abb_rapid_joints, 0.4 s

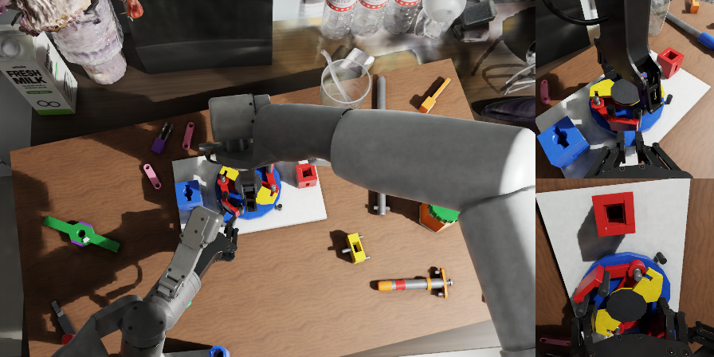R joints 91 0 -128 -57 -118 -45 -44, 475 -19 110, -1 0 -100, -99 11 1, 71. L joints -50 49 99 -107 -64 -1 25, 422 30 106, 65 -57 -50, -66 -75 0, 12. Camera 169 19 1042, 31 -7 -95, -23 -97 0
T_ROB_R: MoveAbsJ [91.2,0.1,-127.6,-57.2,-117.5,-44.7,-43.6], vmax, fine, tool0;
T_ROB_R: g_MoveTo 71.3;
T_ROB_L: MoveAbsJ [-50.1,48.8,99.5,-106.7,-64.3,-0.5,25.4], vmax, fine, tool0;
T_ROB_L: g_MoveTo 11.9;

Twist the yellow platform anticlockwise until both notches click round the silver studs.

T_ROB_R: MoveAbsJ [91.0,0.2,-127.1,-57.7,-128.2,-37.6,-50.0], vmax, fine, tool0;
T_ROB_R: g_MoveTo 72.1;
T_ROB_L: g_MoveTo 0.0;
